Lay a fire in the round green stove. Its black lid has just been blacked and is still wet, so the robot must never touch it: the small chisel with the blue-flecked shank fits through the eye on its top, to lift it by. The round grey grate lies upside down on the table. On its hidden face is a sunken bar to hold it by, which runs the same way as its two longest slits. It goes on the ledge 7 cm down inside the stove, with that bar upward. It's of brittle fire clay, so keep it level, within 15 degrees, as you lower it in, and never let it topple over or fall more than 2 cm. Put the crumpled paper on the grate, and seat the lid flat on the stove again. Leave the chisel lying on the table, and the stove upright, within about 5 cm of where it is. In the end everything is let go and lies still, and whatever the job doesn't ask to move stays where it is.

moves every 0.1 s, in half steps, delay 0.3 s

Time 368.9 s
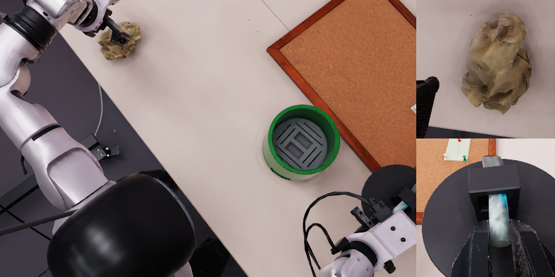C578 R580694259567547557565500424013e536687197 L455714352523595523573499432081e426660308

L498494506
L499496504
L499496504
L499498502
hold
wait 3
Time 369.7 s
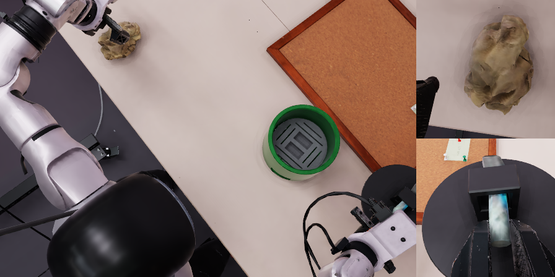C578 R580694259567547557565500424013e536687197 L454714353523595523574499432081e426660308

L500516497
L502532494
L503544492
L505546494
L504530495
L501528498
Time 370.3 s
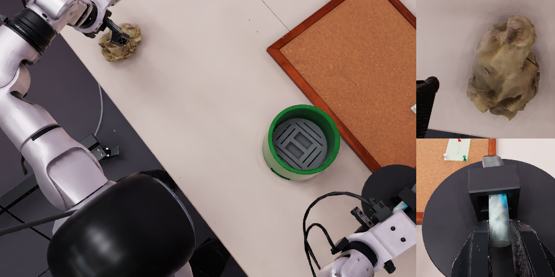C578 R580694259567547557565500424013e536687197 L454717352523594524574499433081e426662308

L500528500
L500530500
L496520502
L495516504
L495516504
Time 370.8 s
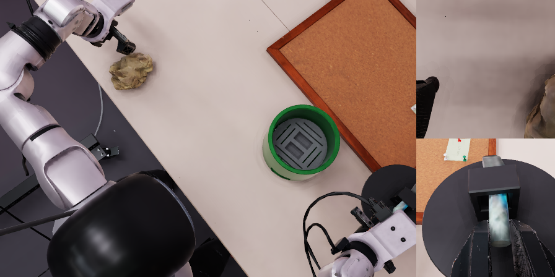C578 R580694259567547557565500424013e536687197 L456724351524594523573497432081e426666308

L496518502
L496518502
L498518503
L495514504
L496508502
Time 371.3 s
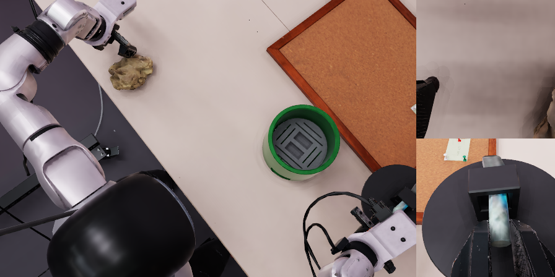C578 R580694259567547557565500424013e536687197 L456727351524594523573498432081e426668308

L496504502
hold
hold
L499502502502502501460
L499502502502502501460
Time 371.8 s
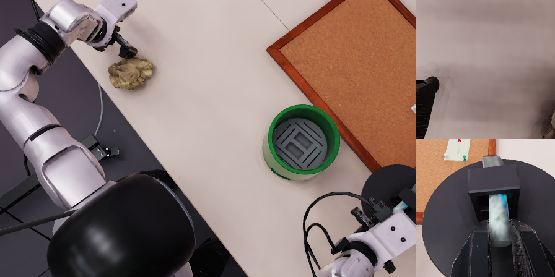C578 R580694259567547557565500424013e536687197 L456729351523594523574498432081e426669308

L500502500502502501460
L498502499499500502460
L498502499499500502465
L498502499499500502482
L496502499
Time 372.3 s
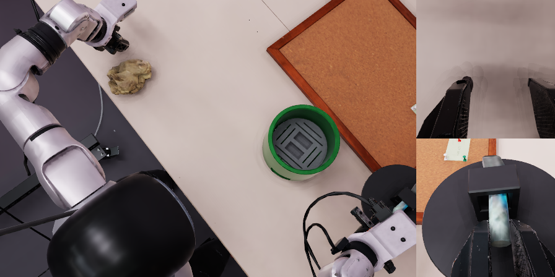C578 R580694259567547557565500424013e536687197 L456729352523594524573499432028e426670308

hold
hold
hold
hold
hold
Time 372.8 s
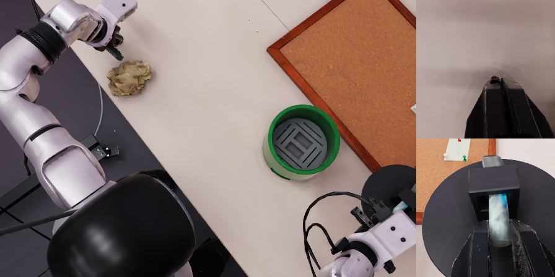C578 R580694259567547557565500424013e536687197 L456730352523594523573499432000e426669308

hold
L498488499502500501514
L500476497502500501509
L503450492501500498525
L510432490501502496519
L516434465499512494540
L526446445500520493531
L532452437502526491517
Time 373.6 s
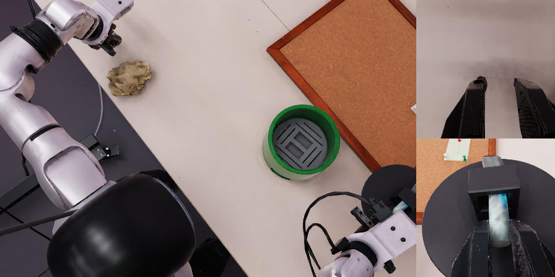C578 R580694259567547557565500424013e536687197 L453724351520595524574502432027e425666307

L527462463503518492500
L519476467502516497518
L515488463501514498518
L512492457500516497509
L510494463500514497500e486486485
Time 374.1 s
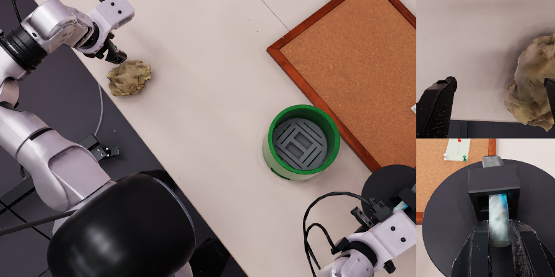C578 R580694259567547557565500424013e536687197 L456715341525595521564500423066e420664303

L509494472500512497500e488480486
L514492481501508496500
L518488486503506492508
L510494483501506496508
L504498481497506498505
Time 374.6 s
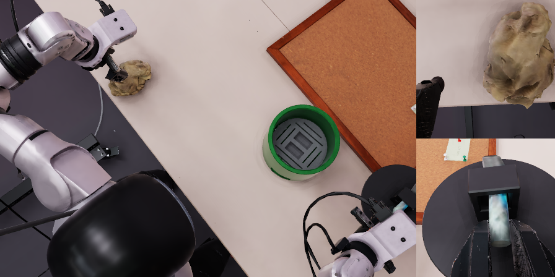C578 R580694259567547557565500424013e536687197 L457715334525595518557500418074e418663301

L503498480497506498500e493486492
L501498481e493484490
L508496489
L512494497502502494500
L504498498
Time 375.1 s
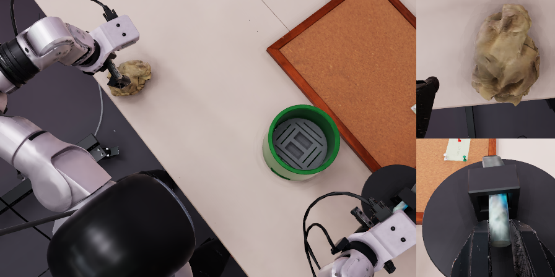C578 R580694259567547557565500424013e536687197 L458714331526595517553500415081e417662300

L502498497
hold
hold
hold
hold
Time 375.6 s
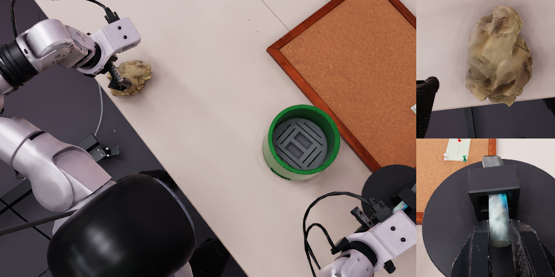C578 R580694259567547557565500424013e536687197 L459713330528594517552500414081e416661299

hold
hold
hold
hold
L505516504
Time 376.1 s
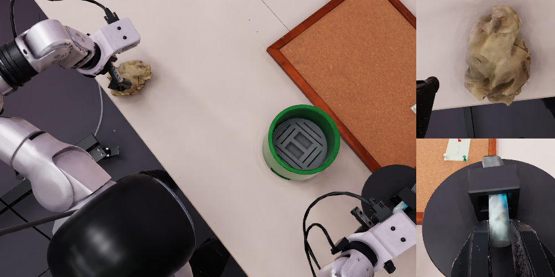C578 R580694259567547557565500424013e536687197 L459713330529594517552500415081e416661299

L508532503
L508544503
L506546505
L501532506
L498530506
L496528505
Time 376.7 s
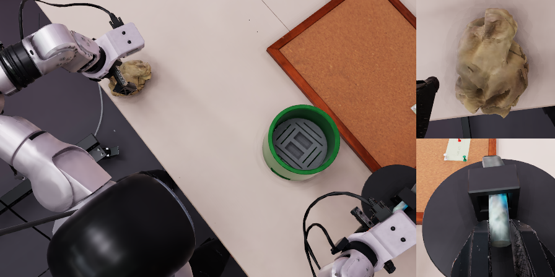C578 R580694259567547557565500424013e536687197 L461718329530594516551498414081e417661300

L498530506
L496520505
L496518505
L498516503
L498518503
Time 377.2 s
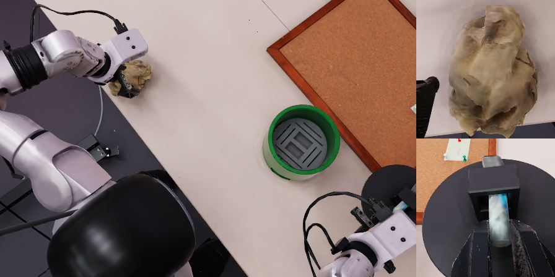C578 R580694259567547557565500424013e536687197 L462725330530594516552498415081e418662301

L498518503
L496520505
L496516505
L496510505
L498504503
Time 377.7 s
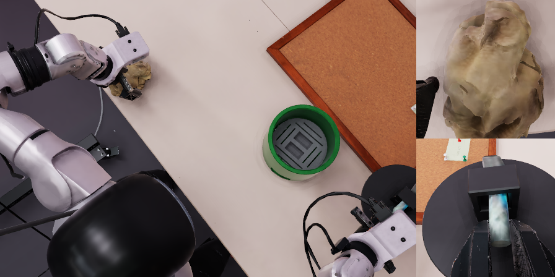C578 R580694259567547557565500424013e536687197 L462728330530594516552498415081e418663301

L498500503
L498500503
L498500503500502503460
L498500503500502503460
L498500503500502503460
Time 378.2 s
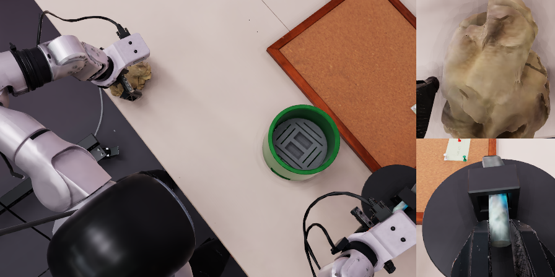C578 R580694259567547557565500424013e536687197 L462729330530594516552498415081e419663302

L497502500502500501460
L497502500502500501460
L497502500500502503460
hold
hold
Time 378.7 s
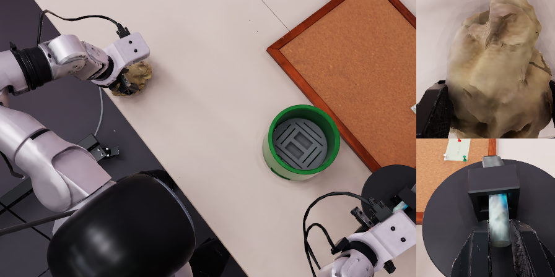C578 R580694259567547557565500424013e536687197 L461729330529594516552498415056e419663302

hold
hold
hold
hold
L500492500502502497490
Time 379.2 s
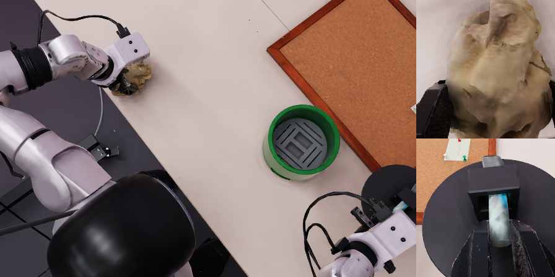C578 R580694259567547557565500424013e536687197 L461729330529594516552499415056e419663302

L500482500503504492490
L512464501508510486490
L523450499511516478490
L563450489513528470490
L595456479515538463490
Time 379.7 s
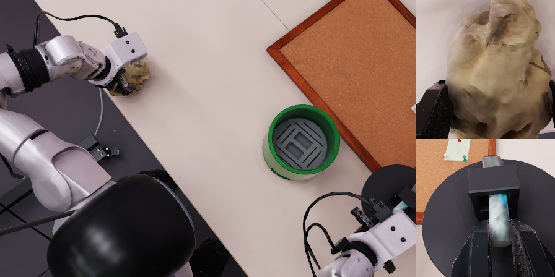C578 R580694259567547557565500424013e536687197 L461727330532593517550498414056e418663301

L619460471514544461490
L617468462510546463490
L614468460507546468490
L611468458505544474490
L606468457503542482490
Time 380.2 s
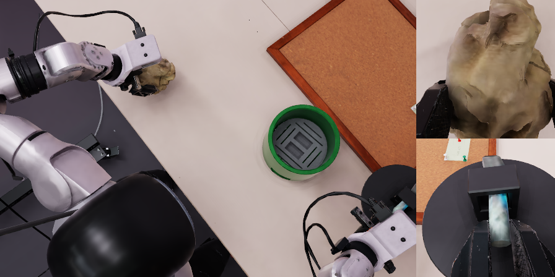C578 R580694259567547557565500424013e536687197 L480718326559580513525497403056e419664301

L600470455499540492490
L590478455495538504490e579540548
L580494449491538518490
L570504455499538532490
L573492462505538534490
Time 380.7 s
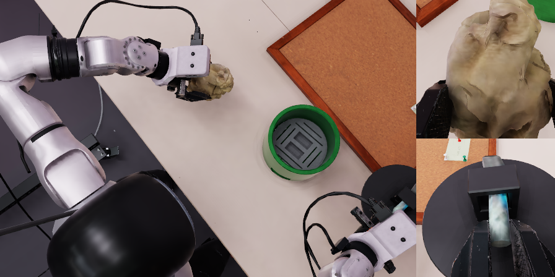C578 R580694259567547557565500424013e536687197 L507705319574567496490505401056e432661311

L577490463508536536490
L582492463513536537490
L580502459517534537490
L580508459523534537490
L568510466523528532490
